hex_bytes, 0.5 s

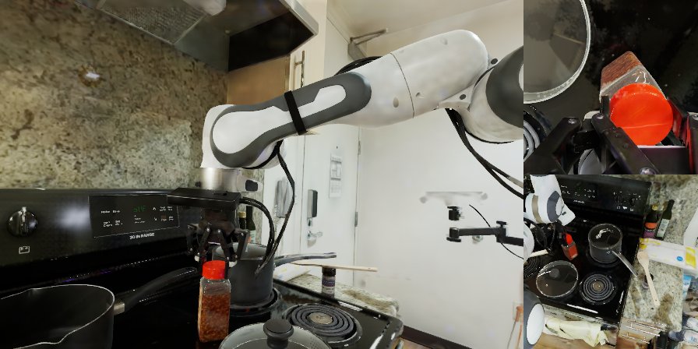R -89 199 564, -1 100 1, -96 -1 29, 56. Camera 317, 0 -2 100, 100 -5 0

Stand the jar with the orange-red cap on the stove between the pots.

7FD7FF77C803805806015
